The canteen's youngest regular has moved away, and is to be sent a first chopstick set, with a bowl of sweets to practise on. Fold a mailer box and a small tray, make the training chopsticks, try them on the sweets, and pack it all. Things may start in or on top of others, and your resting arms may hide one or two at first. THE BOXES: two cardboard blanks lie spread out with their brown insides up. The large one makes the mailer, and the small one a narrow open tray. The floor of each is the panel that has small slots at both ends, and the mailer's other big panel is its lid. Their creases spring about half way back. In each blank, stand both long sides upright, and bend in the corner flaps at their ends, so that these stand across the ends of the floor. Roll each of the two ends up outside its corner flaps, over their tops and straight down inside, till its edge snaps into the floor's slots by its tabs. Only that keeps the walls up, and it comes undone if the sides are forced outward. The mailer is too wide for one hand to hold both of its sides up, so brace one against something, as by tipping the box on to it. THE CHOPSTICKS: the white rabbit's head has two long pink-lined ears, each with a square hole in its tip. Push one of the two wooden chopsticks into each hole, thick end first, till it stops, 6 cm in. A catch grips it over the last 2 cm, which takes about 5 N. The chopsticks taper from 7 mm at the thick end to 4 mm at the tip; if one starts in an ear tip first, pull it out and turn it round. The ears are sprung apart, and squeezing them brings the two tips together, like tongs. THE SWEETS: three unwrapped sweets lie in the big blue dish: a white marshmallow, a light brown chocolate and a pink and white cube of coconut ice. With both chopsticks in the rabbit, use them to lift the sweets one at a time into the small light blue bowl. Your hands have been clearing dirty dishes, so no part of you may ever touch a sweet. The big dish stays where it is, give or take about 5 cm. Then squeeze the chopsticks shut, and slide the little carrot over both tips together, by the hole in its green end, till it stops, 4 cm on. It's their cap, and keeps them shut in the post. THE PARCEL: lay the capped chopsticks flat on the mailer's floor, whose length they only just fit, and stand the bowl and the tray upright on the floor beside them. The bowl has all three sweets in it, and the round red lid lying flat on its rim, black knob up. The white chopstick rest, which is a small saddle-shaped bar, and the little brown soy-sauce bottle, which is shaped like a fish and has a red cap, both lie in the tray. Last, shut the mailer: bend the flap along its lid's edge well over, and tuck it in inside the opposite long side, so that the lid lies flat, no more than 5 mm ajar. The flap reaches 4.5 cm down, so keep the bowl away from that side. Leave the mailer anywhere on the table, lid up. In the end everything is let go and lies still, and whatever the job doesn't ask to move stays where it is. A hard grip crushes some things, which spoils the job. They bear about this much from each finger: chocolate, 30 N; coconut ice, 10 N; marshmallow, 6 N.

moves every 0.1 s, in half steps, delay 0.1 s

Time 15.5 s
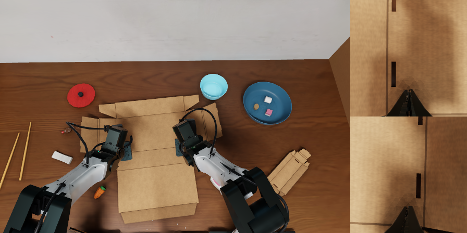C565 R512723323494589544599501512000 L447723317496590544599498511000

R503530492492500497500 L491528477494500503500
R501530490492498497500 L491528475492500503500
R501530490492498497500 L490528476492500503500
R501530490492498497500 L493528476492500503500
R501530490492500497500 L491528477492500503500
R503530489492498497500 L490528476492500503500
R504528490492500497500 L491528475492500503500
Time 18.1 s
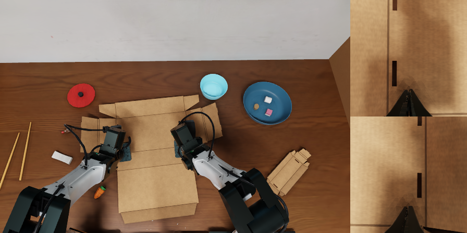C565 R511723322496587549600499510000 L447723317498589546599496511000

R494526443484496499500 L482528465489500506500
R494526443483496500500 L482528465489500506500
R494526443483496500500 L484526470490500507500
R494526446484496501500 L487526473489500506500
R496526451484494501500 L486526475489500506500
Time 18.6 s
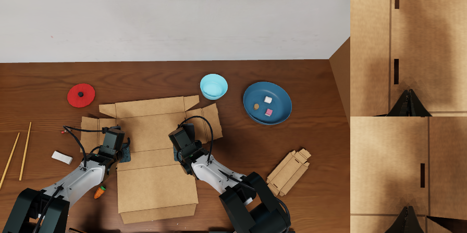C565 R511723319497587549600499509000 L446723316498589546599496511000

R496526453483494500500 L486526475489500506500
R496526456483494500500 L486526475489500506500
R496526456483494500500 L486526475489500506500
R496526456483494500500 L486526475489500506500
R496526456483494500500 L486526475489500506500
R496526456483494500500 L486526475489500506500
R496526456483494500500 L486526475489500506500
R497500466483494500500 L489496480489500506500
R497476475483494500500 L493466487489500506500
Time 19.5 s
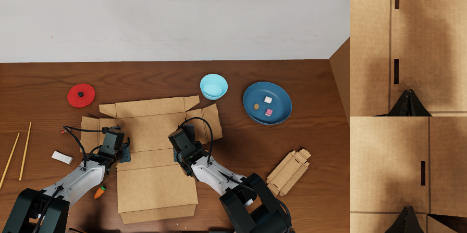C565 R511723318497587549600498509000 L446723316498589546599497511000

R499454490486494503500 L499440496493500504500
R496432513494496506500 L510414521506500500500
R497426525499480504500 L518404530517520497514
R500424537501462501500 L524404527521542496509
R507434535497442497500 L523422500514562497513
